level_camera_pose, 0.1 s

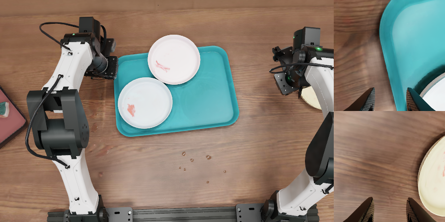R 364 820 367, 18 97 16, 93 -22 30, 31. L -206 858 425, 12 98 14, 99 -11 -10, 31. Camera 923, -2 94 33, 100 2 0
R591705342518597516593478530031 L449714356512598514599489490031

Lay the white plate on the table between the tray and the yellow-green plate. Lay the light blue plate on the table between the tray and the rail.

R580705347506598516597490520032 L450710356523596515595481476032
